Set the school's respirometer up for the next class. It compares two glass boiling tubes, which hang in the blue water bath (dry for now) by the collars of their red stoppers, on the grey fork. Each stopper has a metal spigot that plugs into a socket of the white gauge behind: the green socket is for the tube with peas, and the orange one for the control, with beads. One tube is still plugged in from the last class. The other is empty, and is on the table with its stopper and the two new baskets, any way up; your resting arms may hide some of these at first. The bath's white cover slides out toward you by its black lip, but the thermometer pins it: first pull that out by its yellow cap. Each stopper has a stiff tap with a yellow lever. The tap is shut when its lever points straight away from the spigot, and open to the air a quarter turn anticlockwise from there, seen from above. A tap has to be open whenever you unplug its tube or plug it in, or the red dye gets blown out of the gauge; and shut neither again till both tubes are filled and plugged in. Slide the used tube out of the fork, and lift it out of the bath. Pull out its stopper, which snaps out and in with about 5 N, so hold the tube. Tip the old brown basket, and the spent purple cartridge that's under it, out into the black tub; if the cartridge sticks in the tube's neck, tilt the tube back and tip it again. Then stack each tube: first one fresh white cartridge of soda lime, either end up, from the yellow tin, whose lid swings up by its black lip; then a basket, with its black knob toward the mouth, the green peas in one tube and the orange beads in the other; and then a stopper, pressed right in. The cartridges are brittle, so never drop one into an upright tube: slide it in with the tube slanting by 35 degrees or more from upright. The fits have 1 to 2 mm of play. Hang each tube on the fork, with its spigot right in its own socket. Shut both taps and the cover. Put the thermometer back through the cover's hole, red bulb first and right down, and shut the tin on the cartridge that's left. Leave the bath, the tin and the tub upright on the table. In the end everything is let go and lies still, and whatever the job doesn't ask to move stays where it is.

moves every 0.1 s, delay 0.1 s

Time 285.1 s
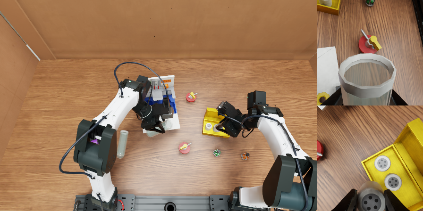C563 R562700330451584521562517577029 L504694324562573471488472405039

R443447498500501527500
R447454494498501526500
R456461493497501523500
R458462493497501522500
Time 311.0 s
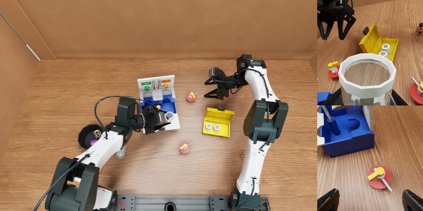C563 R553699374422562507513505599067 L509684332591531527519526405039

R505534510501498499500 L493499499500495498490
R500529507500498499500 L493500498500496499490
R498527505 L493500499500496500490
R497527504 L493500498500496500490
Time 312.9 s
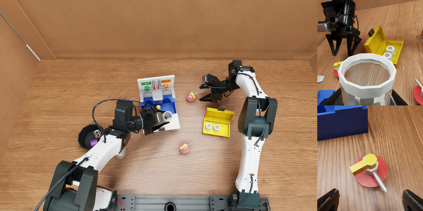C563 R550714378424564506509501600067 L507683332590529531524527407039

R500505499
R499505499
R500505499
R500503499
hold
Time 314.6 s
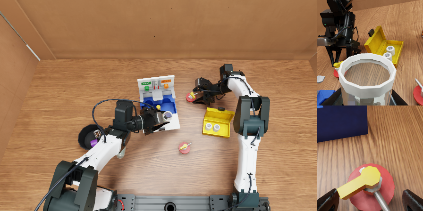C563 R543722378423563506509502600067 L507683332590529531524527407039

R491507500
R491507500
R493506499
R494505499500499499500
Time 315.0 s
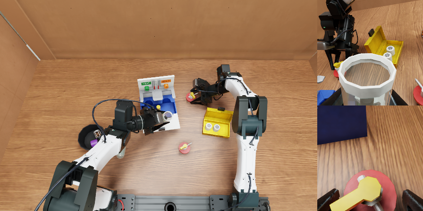C563 R541723379423563506509502600067 L507683332590529531524527407039

R495504500
R496503501
R497502501
R497501501
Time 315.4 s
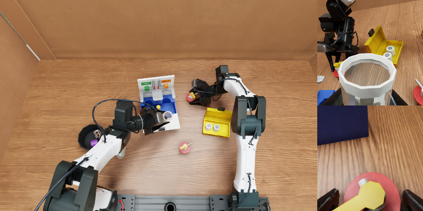C563 R539724378423563505508503600067 L507683332590529531524527407039

R498500502
R498500501
R498500501
hold
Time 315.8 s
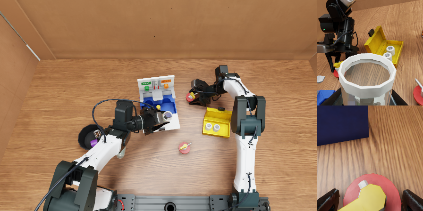C563 R539724378423563505508502600067 L507683332590529531524527407039

hold
hold
R501500502
hold
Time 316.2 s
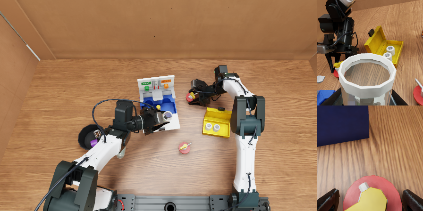C563 R539725378423563505508502600067 L507683332590529531524527407039

hold
hold
hold
R500499501501500500473
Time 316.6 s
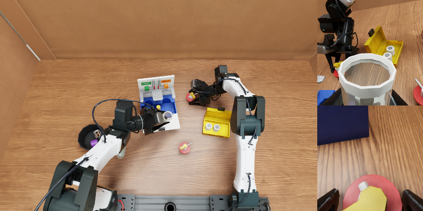C563 R539725378423564505508502600067 L507683332590529531524527407039

R500498501501500500473
R500499501500500500487
R500498500500500500489
R500498500500500500489
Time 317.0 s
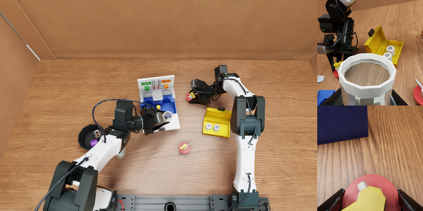C563 R539725379423564505508502600052 L507683332590529531524527407039

R500499500500500500489
R500483504503500500490
R500468508505500500490
R498452505506499502490
R495439499507498504490
R491428487507496505490
R488416480508495506490
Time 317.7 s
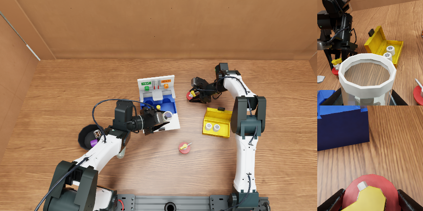C563 R539719378424565504508504600052 L507683332590529531524527407039

R488430484509496506490
R486433477509495507490
R485435468506494507490
R481430458506492508490
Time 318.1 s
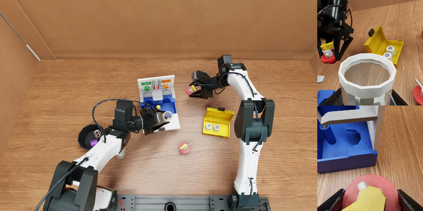C563 R536701373422562504505499600052 L507683332590529531524527407039

R478422454510490510490
R483439466509492509490
R481446462510491510490
R479453453509490510490
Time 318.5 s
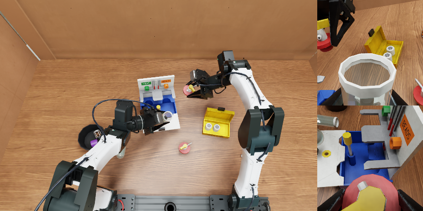C563 R529683363419558502497493600052 L507683332590529531524527407039

R477457448509489511490
R477456450510490511490
R480461454510491511490
R486471463507493509490
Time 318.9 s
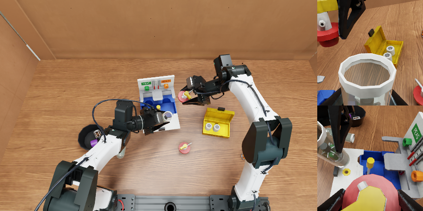C563 R522674349415553497488486598052 L507683332591529531524527407039

R486473463505493509490
R485472461505493509490
R483469455506492510490
R486470462505493509490
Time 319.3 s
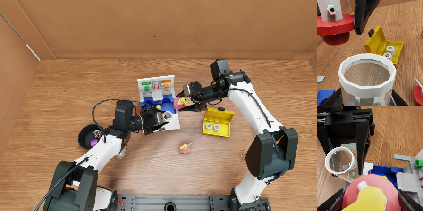C563 R517669340413549494482481597052 L507683332591529531524527407039

R487473465504494509490
R488480469503495508490
R488483469502495507490
R493484476501496506490
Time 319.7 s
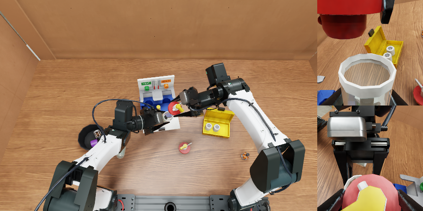C563 R511664332411545491477474594052 L507683332591529531524527407039

R496491484499498504490
R498498490499499503490
R498502491499499502490
R498503491
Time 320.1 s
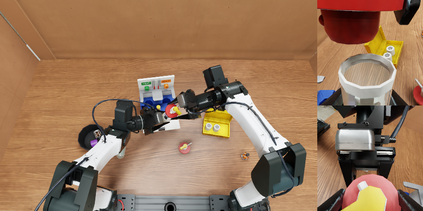C563 R509664329411543490476474593052 L507683332591529531524527407039

R499504492
R499504492498499501490
R500504494
R499506495
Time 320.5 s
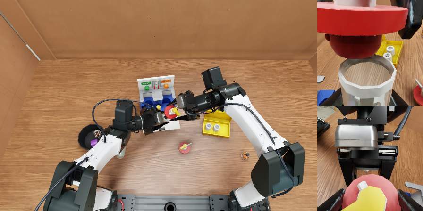C563 R508665329410543489476474593052 L507683332591529531524527407039

R500506495
R500506494
R500505494
R500504494
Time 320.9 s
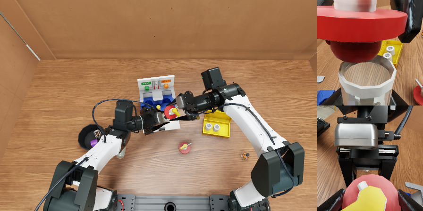C563 R508666329410543489476473593052 L507683332591529531524527407039

R500504494
R501504495
R501501496
R500499497
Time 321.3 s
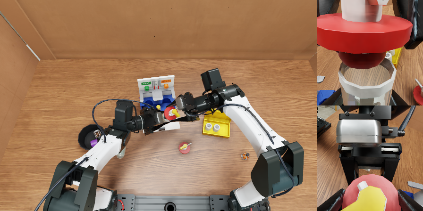C563 R508667329411543489476474594052 L507683332591529531524527407039

R500498497
R500497498
R500496499
R500496499
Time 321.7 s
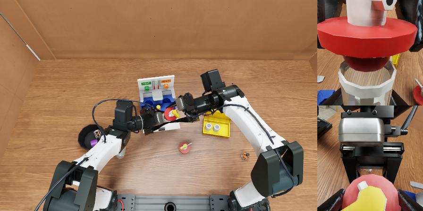C563 R508668328410543488476475594052 L507683332591529531524527407039

R500497499
R500497500
R500498500
R500498500
R500498500
R500498500
R500498500
R500498500
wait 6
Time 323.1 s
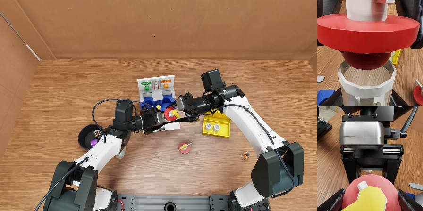C563 R508667328410542488476475594052 L507683332591529531524527407039

hold
R500502500
R499504501
R498507500
R497510499
R498510498
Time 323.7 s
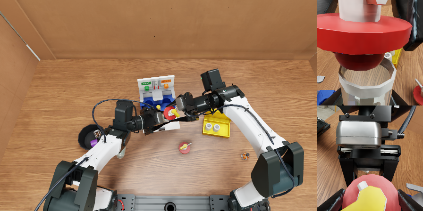C563 R508667329410542489476472593052 L507683332591529531524527407039

R499509498497501498490
R500509499498501498490
R501509499498501498490
R501508499
